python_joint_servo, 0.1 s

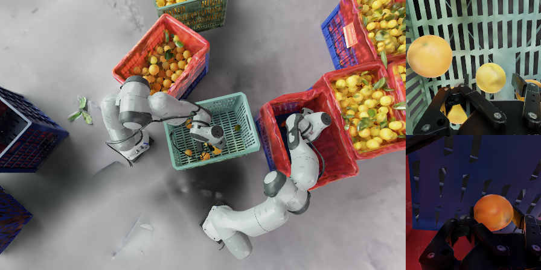R joints -12 52 20 -77 -4 126 -68, 731 -316 38, -3 22 -97, -95 31 10, 63. L joints -21 20 -29 -135 16 145 -23, 295 7 28, -8 8 -99, 62 78 1, 73. Camera 127 -99 1350, 13 12 -98, 66 -75 0
right.servo_j([-0.215, 0.910, 0.341, -1.347, -0.064, 2.196, -1.191])
right.gripper.move(0.063)
left.servo_j([-0.363, 0.354, -0.505, -2.358, 0.271, 2.534, -0.399])
left.gripper.move(0.073)

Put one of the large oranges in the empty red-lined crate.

right.servo_j([-0.212, 0.919, 0.339, -1.345, -0.066, 2.207, -1.187])
right.gripper.move(0.024)
left.servo_j([-0.368, 0.364, -0.498, -2.360, 0.282, 2.548, -0.406])
left.gripper.move(0.074)
